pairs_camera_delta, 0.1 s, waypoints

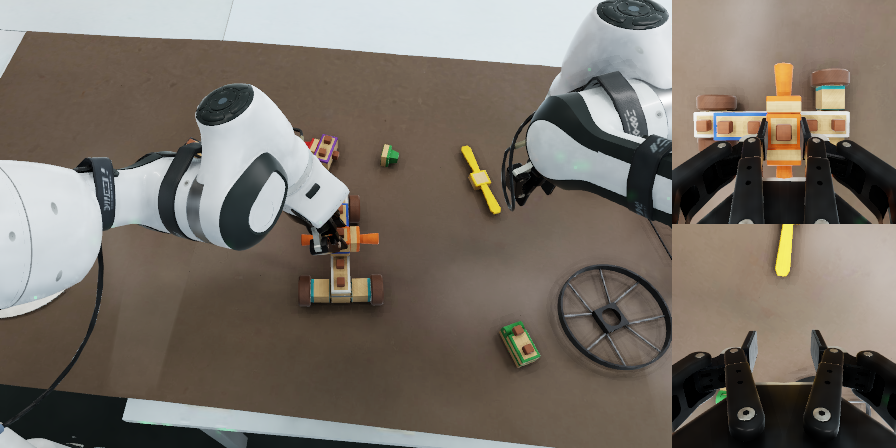R 316 -50 851, 1 50 87, 92 -34 19, 49. L 5 19 860, 36 44 82, 1 88 -48, 32. Camera 859, -1 -49 -87

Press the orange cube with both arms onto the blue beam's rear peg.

R: position x=+0 y=+0 z=+0 rotation rx=+0.1 ry=-0.1 rz=-0.1 grip=+1 | L: position x=+2 y=+0 z=+0 rotation rx=-0.4 ry=-0.8 rz=+0.8 grip=+16
